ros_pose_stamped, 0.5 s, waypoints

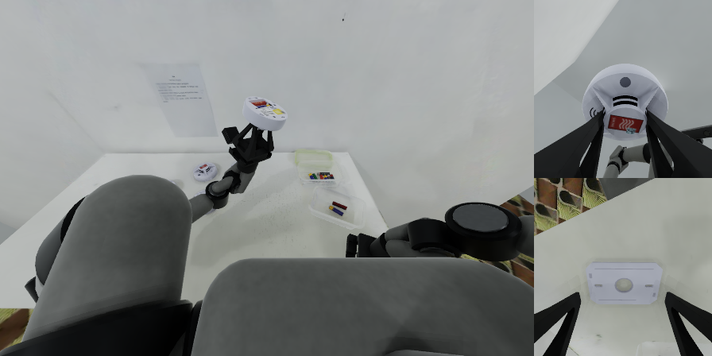R 193 -195 29, 0 0 -100, 38 93 0, 88. L 410 74 312, 1 -35 94, -69 68 26, 43. Base. Camera 64 58 494, 70 1 -72, 0 -100 -1
right_pose: {position: {x: 0.1931, y: -0.1947, z: 0.0291}, orientation: {x: -0.192, y: -0.981, z: 0.001, w: 0.001}}
right_gripper: {position: 0.0885}
left_pose: {position: {x: 0.4099, y: 0.0742, z: 0.3116}, orientation: {x: 0.166, y: -0.061, z: 0.365, w: 0.914}}
left_gripper: {position: 0.0433}
base: {forward: 0.0000, left: 0.0000, turn_left: 0.000}

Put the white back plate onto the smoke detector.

right_pose: {position: {x: 0.1971, y: -0.1947, z: 0.0191}, orientation: {x: -0.195, y: -0.981, z: -0.002, w: -0.006}}
right_gripper: {position: 0.0895}
left_pose: {position: {x: 0.4096, y: 0.0739, z: 0.3093}, orientation: {x: 0.166, y: -0.059, z: 0.366, w: 0.914}}
left_gripper: {position: 0.0000}
base: {forward: 0.0000, left: -0.0001, turn_left: 0.000}
